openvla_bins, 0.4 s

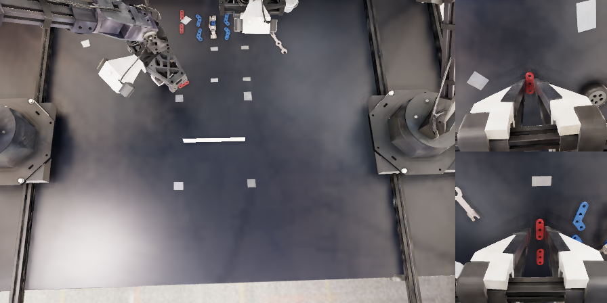R 49 -324 876, -5 26 96, -100 1 -5, 15. L -161 -178 838, -3 26 96, -71 -68 17, 8. Camera 785, 0 -25 -97

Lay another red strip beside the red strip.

131 141 107 128 141 182 75 138 102 121 129 117 86 5
